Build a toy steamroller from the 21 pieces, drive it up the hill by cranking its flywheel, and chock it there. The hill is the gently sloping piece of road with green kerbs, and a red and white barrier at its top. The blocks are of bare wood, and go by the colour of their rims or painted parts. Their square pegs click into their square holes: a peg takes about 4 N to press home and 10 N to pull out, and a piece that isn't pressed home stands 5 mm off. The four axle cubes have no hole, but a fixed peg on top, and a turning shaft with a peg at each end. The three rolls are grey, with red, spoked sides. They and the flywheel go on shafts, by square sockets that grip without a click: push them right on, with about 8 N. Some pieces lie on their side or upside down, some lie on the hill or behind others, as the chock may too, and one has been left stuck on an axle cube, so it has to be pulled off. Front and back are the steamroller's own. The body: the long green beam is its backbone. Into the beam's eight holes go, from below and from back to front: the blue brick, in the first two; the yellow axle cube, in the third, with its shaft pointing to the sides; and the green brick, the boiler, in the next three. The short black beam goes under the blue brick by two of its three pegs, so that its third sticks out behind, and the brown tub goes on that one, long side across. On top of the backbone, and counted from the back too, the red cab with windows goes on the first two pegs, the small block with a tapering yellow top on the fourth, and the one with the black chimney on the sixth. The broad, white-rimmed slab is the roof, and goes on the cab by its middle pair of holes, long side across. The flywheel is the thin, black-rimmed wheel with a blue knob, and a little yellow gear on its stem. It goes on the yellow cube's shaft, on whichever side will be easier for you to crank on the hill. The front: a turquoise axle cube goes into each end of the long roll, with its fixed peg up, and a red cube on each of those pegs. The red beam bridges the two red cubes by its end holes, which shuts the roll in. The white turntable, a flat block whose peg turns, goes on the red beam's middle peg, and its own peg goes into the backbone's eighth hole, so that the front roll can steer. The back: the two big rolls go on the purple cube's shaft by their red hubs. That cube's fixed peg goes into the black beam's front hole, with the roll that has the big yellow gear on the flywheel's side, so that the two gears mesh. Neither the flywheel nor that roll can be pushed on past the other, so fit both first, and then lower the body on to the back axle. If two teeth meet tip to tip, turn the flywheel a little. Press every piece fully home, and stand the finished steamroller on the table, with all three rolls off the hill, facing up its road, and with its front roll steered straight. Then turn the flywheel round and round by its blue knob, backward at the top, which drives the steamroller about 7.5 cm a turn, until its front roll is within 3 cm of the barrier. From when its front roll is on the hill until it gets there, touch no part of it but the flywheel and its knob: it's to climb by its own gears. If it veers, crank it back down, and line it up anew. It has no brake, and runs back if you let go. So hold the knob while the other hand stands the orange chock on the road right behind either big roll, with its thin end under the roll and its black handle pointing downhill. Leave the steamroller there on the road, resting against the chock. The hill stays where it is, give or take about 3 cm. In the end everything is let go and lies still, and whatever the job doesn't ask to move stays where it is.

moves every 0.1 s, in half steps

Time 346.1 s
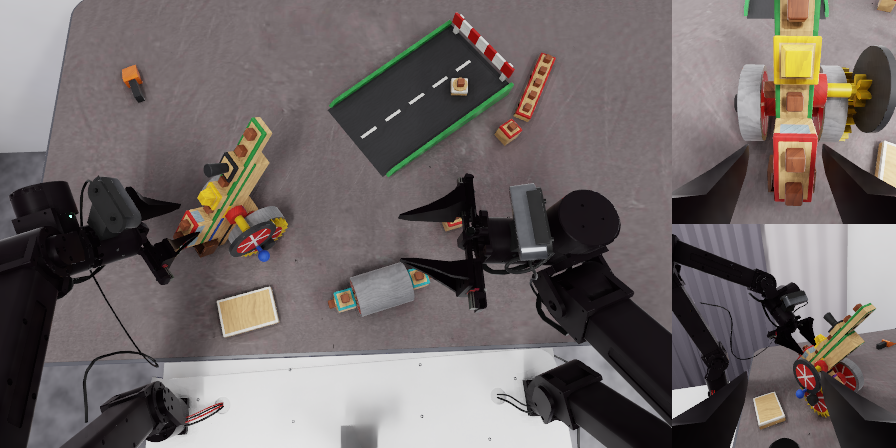C573 R520625290400501506506513599056 L441658302559567546562500421056

R508510615487536484500 L489442446476482514500
R512514616488534481500 L512462454468470522500
R522522612487534479500 L519478466472456522500
R527528608487534477500 L512484476480446521500
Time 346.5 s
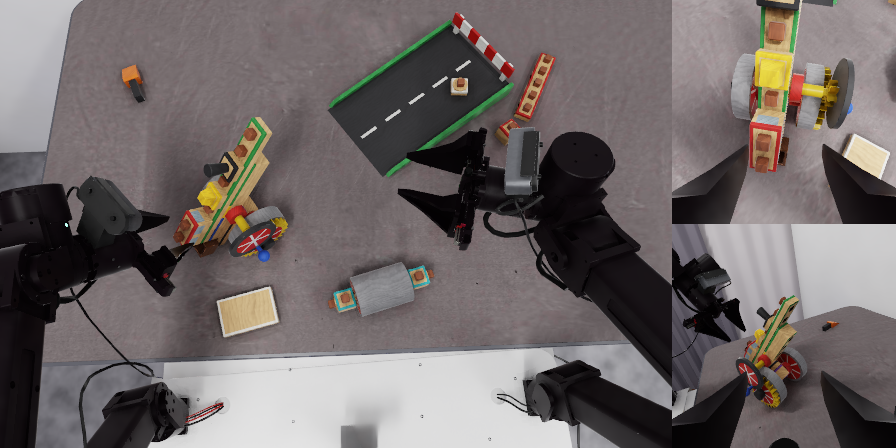C573 R522627312405513527529519594056 L443649295542579545574499433056

R534534605488532475500 L505488485493438514500
R538538603487530473500 L499488492503434507500
R545544596486530471500 L497486497510434498500
R550546592486528471500 L494482502517438493500
